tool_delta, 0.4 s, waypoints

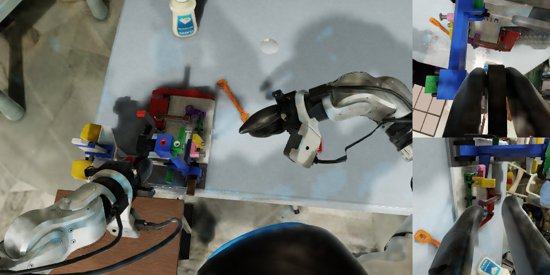R 80 516 214, -79 61 -5, -61 -79 11, 26. L -106 509 149, 24 73 64, -97 22 11, 12. Camera 661, 0 94 35, 100 0 0

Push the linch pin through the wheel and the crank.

R457410445543474513499 L500500500500500500488
